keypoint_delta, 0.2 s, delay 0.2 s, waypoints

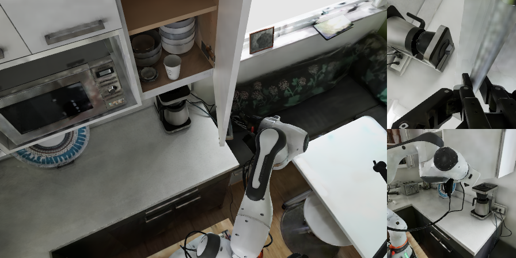R 154 991 693, -70 34 62, -46 -89 -3, 17. Camera 1529, 0 85 53, 100 0 0

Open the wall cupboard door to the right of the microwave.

R565502525479481488493511484
